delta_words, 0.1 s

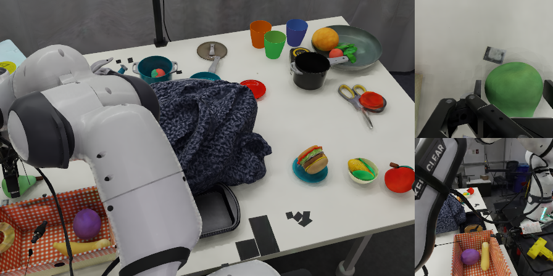R -514 936 661, -11 97 -19, -41 13 90, 74. Camera 965, 0 75 66, 100 0 0

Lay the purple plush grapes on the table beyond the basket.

R right 1 up 1 near 2 tipaway 0
